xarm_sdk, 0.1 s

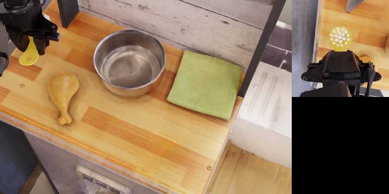R 307 180 54, 0 0 -100, 21 -98 0, 23. Camera 21 -158 607, 44 21 -88, 43 -90 0
arm.set_servo_cartesian([307.5, 180.1, 54.2, 179.9, -0.2, 11.9])
arm.set_gripper_position(377)

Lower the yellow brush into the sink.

arm.set_servo_cartesian([307.5, 139.1, 67.0, 180.0, -0.6, 8.1])
arm.set_gripper_position(0)
